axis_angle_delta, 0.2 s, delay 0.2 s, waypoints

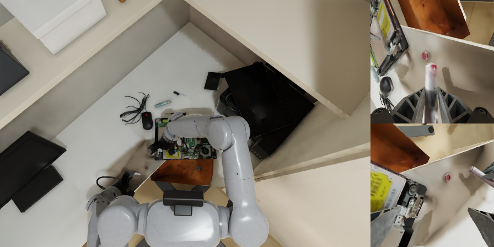R 284 144 77, -35 47 -81, -39 71 58, 82. L 174 265 54, 63 -31 -71, -62 36 -70, 15. Camera 67 0 1232, 31 1 -95, 4 -100 1

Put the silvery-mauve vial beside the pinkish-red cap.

right position: 0.0 0.0 0.0; rotation: -0.19 0.73 0.65 0.1
left position: 0.9 -1.9 0.8; rotation: 0.55 -0.48 -0.69 30.4; gripper: 0.0
